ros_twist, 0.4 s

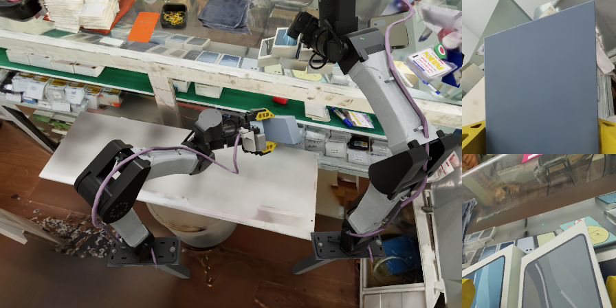R 480 -195 395, 87 -3 -49, -25 -89 -38, 93. L 272 -78 255, 17 -99 1, -70 -12 -70, 68. Camera -141 41 849, 50 0 -87, -3 -100 -1

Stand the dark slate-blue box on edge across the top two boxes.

right_twist: {linear: {x: -0.134, y: 0.014, z: 0.047}, angular: {x: -0.07, y: 0.08, z: 0.42}}
right_gripper: {position: 0.094}
left_twist: {linear: {x: 0.000, y: -0.001, z: 0.000}, angular: {x: -0.01, y: -0.01, z: 0.00}}
left_gripper: {position: 0.051}
